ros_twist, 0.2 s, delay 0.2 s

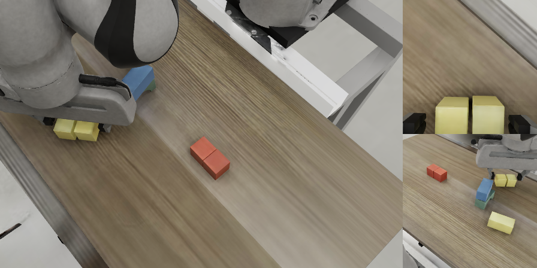R 431 -19 33, 1 1 -100, 66 -75 0, 78. Camera 470 323 558, -29 -34 -90, -75 66 -1

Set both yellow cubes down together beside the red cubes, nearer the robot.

twist: {linear: {x: -0.006, y: 0.000, z: -0.013}, angular: {x: 0.00, y: 0.00, z: 0.00}}
gripper: {position: 0.078}
